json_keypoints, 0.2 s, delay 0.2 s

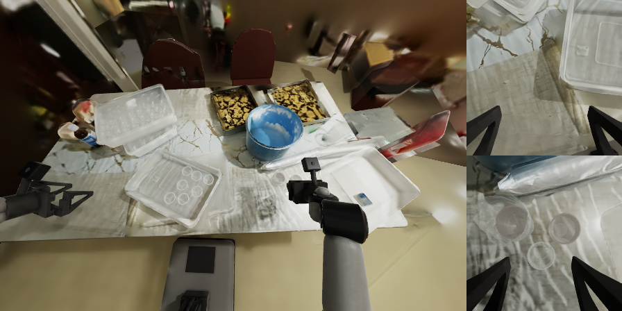R 496 -473 130, 47 2 -88, 4 -100 0, 62. L 452 285 187, 51 -14 -85, -26 -97 0, 89. Base. Camera 371 -246 621, 45 3 -89, 2 -100 -2
{"right": {"points": [440.4, -475.4, 236.5, 494.7, -432.5, 130.4, 498.2, -513.9, 130.5]}, "left": {"points": [389.9, 301.8, 288.2, 437.3, 231.8, 187.0, 465.9, 337.3, 186.5]}, "base": [0.0, 0.0, 0.000]}

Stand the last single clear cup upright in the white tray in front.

{"right": {"points": [439.3, -477.6, 184.3, 492.6, -433.6, 77.9, 496.7, -516.0, 77.9]}, "left": {"points": [389.9, 301.7, 287.9, 437.2, 231.4, 186.7, 466.0, 337.5, 186.1]}}
